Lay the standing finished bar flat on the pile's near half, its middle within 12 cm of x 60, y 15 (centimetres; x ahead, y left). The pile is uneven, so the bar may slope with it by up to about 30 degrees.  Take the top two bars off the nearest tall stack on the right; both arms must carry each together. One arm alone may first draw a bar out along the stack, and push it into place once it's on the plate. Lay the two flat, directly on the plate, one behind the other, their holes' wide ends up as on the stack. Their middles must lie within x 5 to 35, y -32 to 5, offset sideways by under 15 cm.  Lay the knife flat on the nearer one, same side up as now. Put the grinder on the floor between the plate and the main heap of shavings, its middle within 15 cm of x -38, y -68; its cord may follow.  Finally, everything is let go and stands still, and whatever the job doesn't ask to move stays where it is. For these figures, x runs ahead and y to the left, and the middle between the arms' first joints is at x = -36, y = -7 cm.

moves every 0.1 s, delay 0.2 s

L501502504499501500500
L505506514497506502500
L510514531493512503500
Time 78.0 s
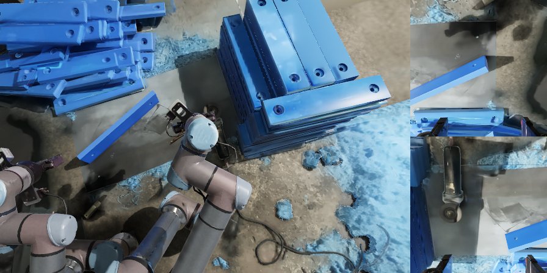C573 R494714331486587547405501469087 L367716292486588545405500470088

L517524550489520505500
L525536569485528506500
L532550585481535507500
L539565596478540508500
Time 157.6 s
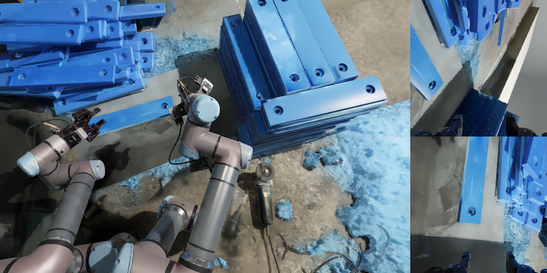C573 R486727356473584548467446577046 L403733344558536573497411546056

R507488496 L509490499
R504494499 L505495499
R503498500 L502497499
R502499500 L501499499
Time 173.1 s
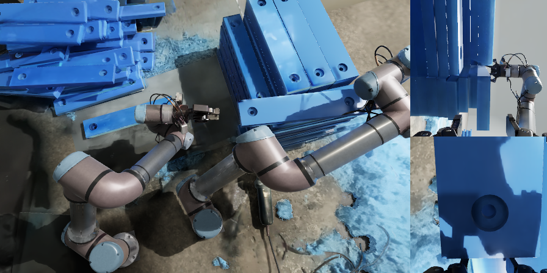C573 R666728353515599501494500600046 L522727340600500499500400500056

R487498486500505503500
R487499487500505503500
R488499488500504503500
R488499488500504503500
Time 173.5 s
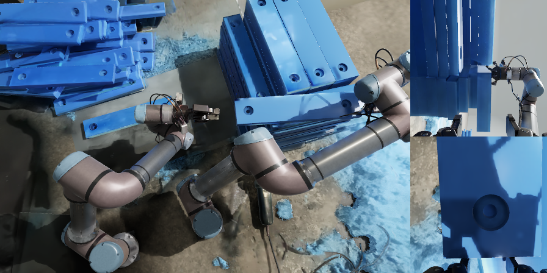C573 R663728350511599500499500600046 L522727340600500499500400500056

R489498489500504502500
R489498489500504502500
R490498490500504502500
R491499491500503502500
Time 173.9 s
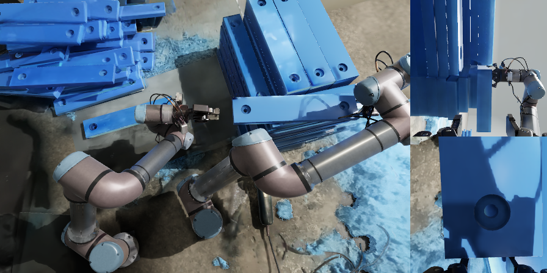C573 R661728347509600500502500600046 L522727340600500499500400500056

R491499492500503502500
R492500493
R492500493500502501500
R493500494
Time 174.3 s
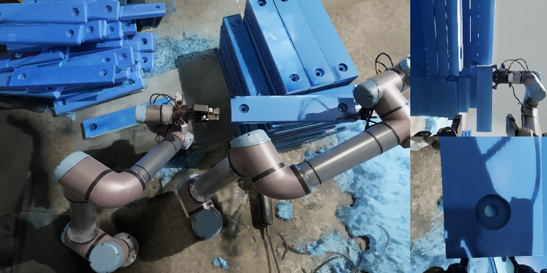C573 R659728345507600500505500600046 L522727340600500499500400500056

R494500495500502501500
R494499495
R495499496
R495499497
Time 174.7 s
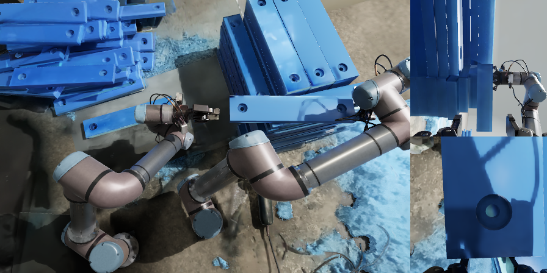C573 R657729343507600499507500600046 L522727340600500499500400500056

R495499497500501501500
R496499497
R496499497500502501500
R495500497
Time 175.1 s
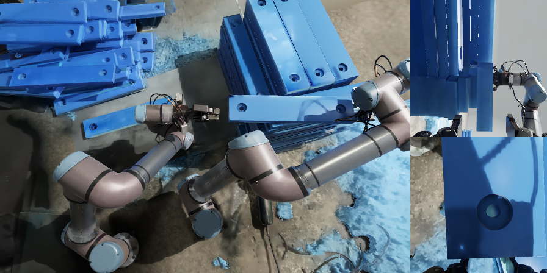C573 R657729342506600499508500600046 L522727340600500499500400500056

R495500497
R495500496
R495499497
R496499496501501500500
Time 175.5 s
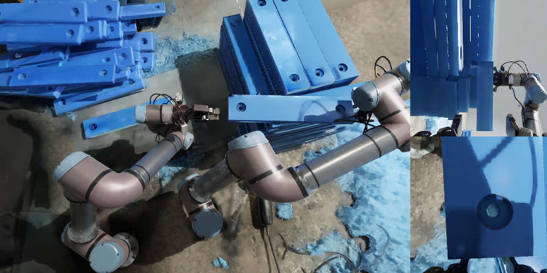C573 R656729341505600499509500600046 L522727340600500499500400500056

R496499497
R496500497501502500500
R496500498
R497500498
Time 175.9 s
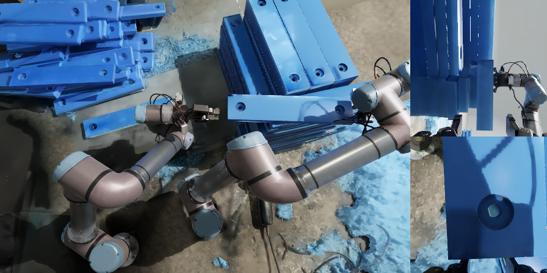C573 R655729341505600499510500600046 L522727340600500499500400500056

R497500499
R498499499
R500500500
hold
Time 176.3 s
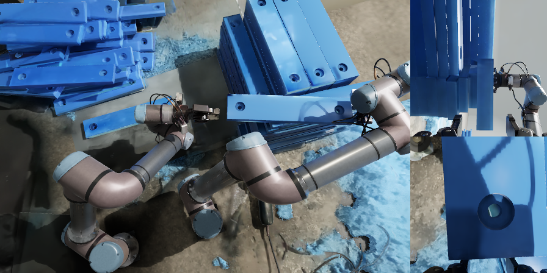C573 R655729340505600500511500599046 L522727340600500499500400500056

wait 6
R507491495501500500512
R514483491502499500512
R516478486509497502512
R515475483517495503512
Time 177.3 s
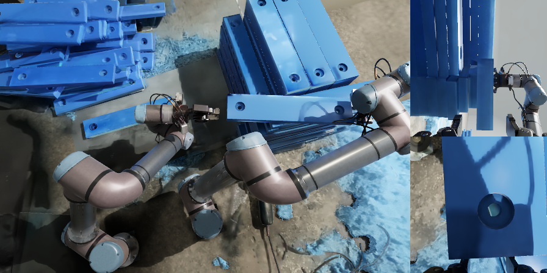C573 R656729340505600500511499599046 L522727340600500499500400500056

R512475480523493505507
R509474479528491505500
R502476480530491505500
R496480481531491505500
